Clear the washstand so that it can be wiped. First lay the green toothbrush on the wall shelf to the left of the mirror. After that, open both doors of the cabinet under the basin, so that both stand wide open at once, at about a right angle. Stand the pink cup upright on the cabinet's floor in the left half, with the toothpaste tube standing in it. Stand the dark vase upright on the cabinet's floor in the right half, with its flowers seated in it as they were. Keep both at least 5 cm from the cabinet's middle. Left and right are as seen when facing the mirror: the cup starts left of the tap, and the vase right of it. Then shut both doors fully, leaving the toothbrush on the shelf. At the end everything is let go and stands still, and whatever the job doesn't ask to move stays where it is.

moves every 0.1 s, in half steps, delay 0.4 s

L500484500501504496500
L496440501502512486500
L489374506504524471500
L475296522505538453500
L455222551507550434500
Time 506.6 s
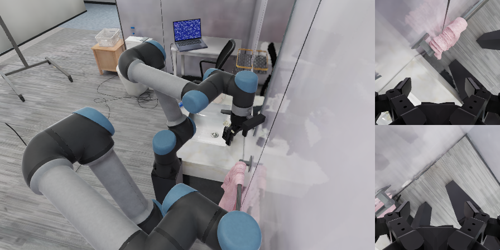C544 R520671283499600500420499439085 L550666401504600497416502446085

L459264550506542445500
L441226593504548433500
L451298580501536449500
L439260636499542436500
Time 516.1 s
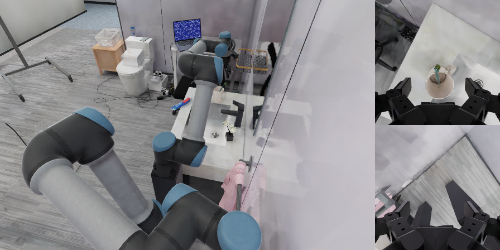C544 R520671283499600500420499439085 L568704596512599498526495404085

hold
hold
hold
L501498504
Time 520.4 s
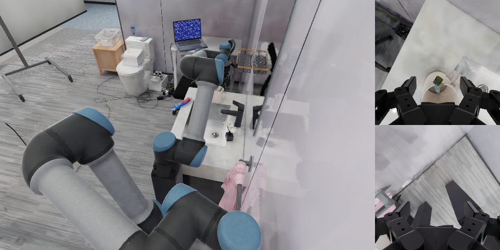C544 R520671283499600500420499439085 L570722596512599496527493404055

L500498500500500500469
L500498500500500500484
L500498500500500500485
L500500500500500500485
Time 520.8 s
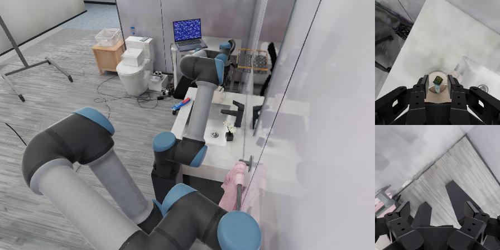C544 R520671283499600500420499439085 L570722596512599496527493404016

L503480504
L507434509
L512372512
L516316512
L515292506
L512312498
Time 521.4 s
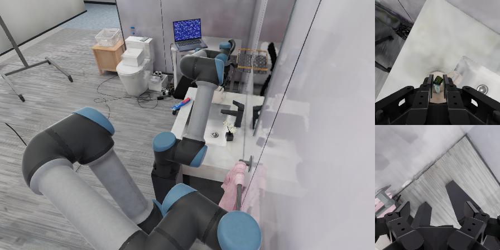C544 R520671283499600500420499439085 L571719597512599496527493404015

L508364497
L503414495
L502452498
L502476498
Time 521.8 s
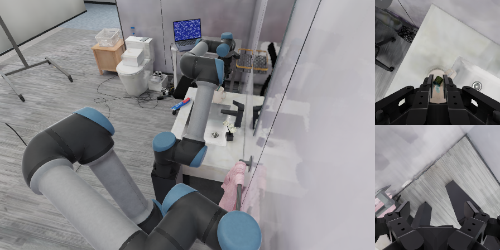C544 R520671283499600500420499439085 L572700598512599495527492404015

L502486500
L502492500
L502494500
L502496502
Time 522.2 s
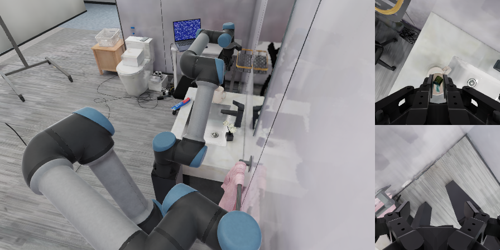C544 R520671283499600500420499439085 L572690597512599496527492404015

L502496502
L502496502
hold
hold
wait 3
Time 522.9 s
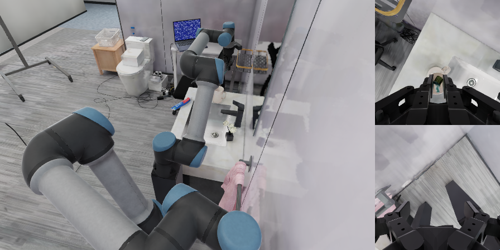C544 R520671283499600500420499439085 L573689597512599496527493404015

hold
L500504500
L500504500
L500504500
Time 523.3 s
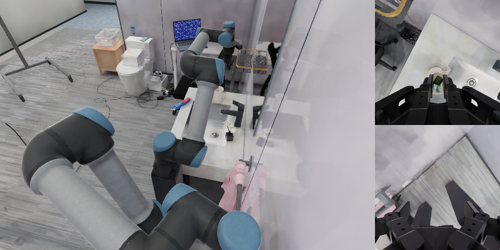C544 R520671283499600500420499439085 L573689597512599496527493404015

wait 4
L503498506505514505490
L508496513511528508490
L513494520516542514490
L518492526521550517490
L520492527523556519490
L520490529523558521490
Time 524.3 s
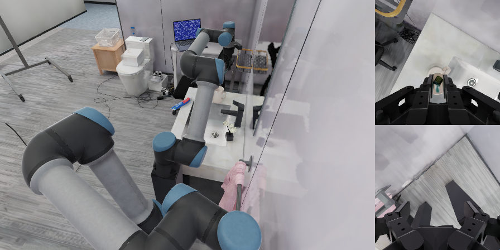C544 R520671283499600500420499439085 L573689598511599496524494403015

L521490531523560521490
L521490531523560521490
L521490531525560521490
L523490531525560521490
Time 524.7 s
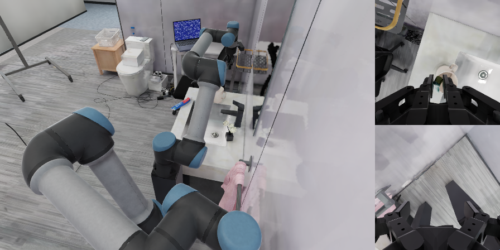C544 R520671283499600500420499439085 L575689601504600503503503400015

L523488531525560521490
L523490531523560521490
L522492529523560521490
L520494529523560521490
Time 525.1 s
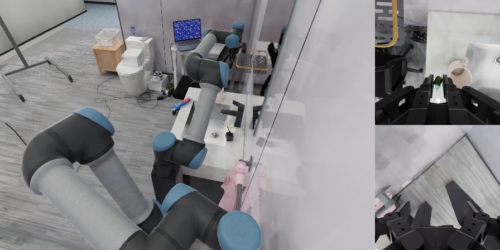C544 R520671283499600500420499439085 L578687605497599514475513404015

L520494529523560521490
L520492529523560521490
L520488529525560521490
L522486529525560521490
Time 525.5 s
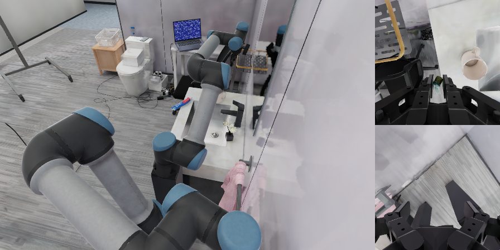C544 R520671283499600500420499439085 L581686608494597524454519413015

L522484529525558521490
L522484527525558521490
L522484527525558521490
L522484527525560521490
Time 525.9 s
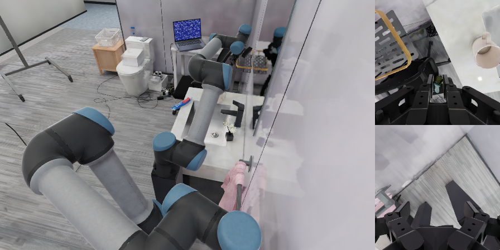C544 R520671283499600500420499439085 L584686612493593536430521432015

L522484527525560521490
L522482529525560521490
L524482529523560521490
L527484530523560521490
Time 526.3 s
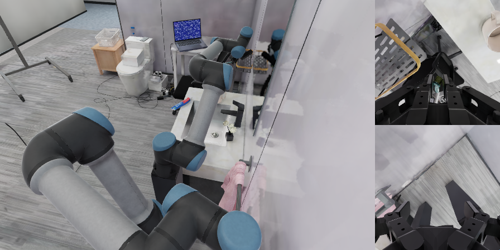C544 R520671283499600500420499439085 L586685615495589546416521451015

L529486532523560519490
L531490534523558519490
L524494527518546516490
L524498527518542514490
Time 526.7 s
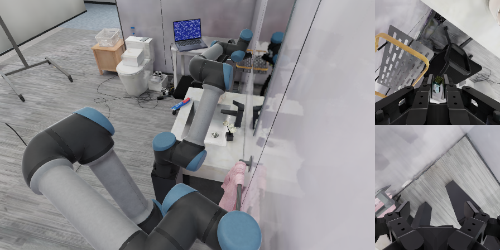C544 R520671283499600500420499439085 L590684619502583556404516479015

L524500529516540514490
L524502527516536512490
L526504529514536512490
L529502532514536512490
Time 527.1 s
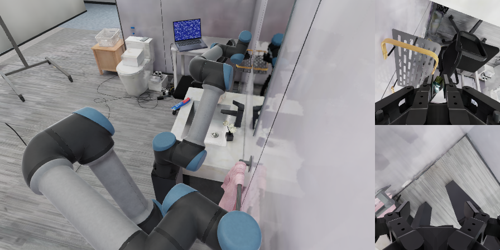C544 R520671283499600500420499439085 L593682623508579561401511499015

L531502534514536512490
L527500530512530510490
L527502530511526508490
L529502530511524508490
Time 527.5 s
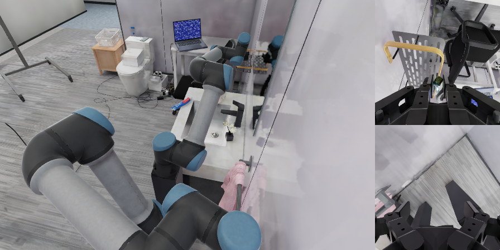C544 R520671283499600500420499439085 L597683626515575564402505517015

L531504532511522508490
L531504532509522507490
L533506532509522507490
L533506532509522507490
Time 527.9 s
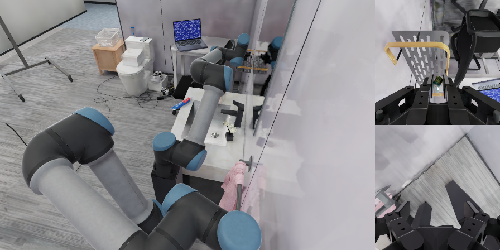C544 R520671283499600500420499439085 L600684629519573566404500527015

L535506531509522507490
L533506532509520507490
L529514530507516505490
L526522527507514505490
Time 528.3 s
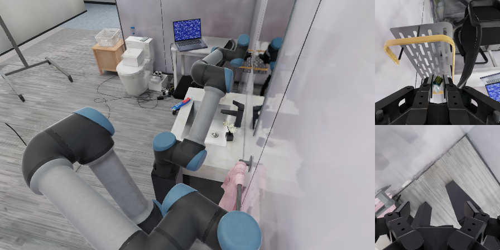C544 R520671283499600500420499439085 L605685633523571567407496537015

L524528525505512503490
L521530521505510503490
L517530518502506502490
L514530514
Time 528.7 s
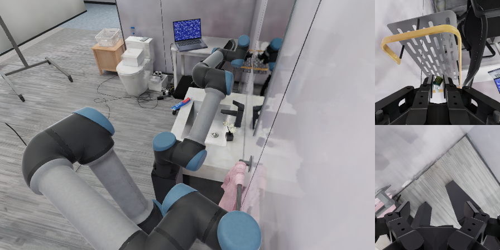C544 R520671283499600500420499439085 L608686637526569567410492543015

L510528513
L508528511
L507526509
L505524507
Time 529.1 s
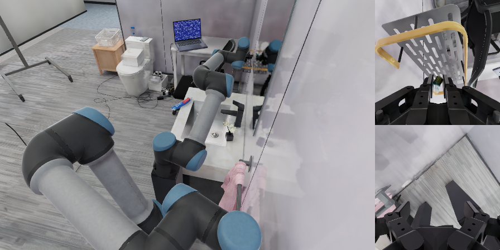C544 R520671283499600500420499439085 L610690639528569567412491546015

L505518505
L505516503
L503514504
L502514502
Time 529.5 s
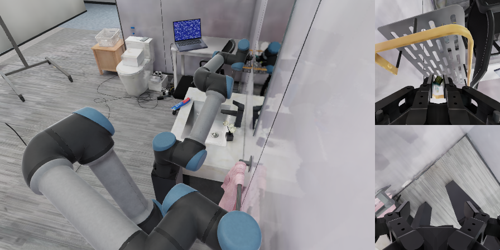C544 R520671283499600500420499439085 L611694640528569567412491546015

L502512502
L500512502
L500512500
L500514500
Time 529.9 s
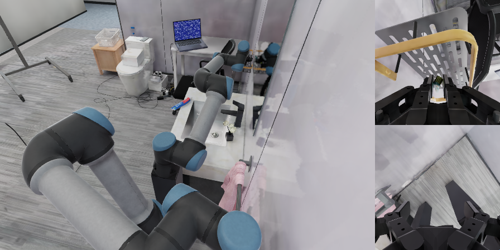C544 R520671283499600500420499439085 L611696640528569567412491546015

L500514500
L500514500
L500514500
L500512500
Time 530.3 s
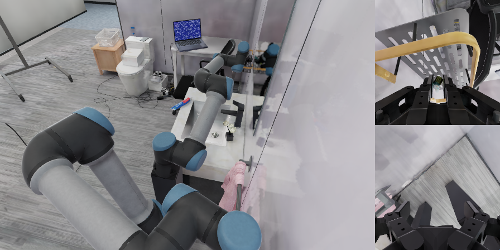C544 R520671283499600500420499439085 L612697640528569567412491546015

L500512500
L500512500
L500512500
L500512498
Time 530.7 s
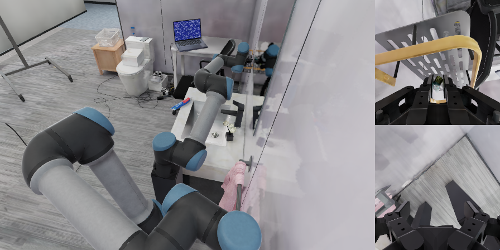C544 R520671283499600500420499439085 L612698640528569567412491546015

L500512498
L500512498
L500512500
L500510500
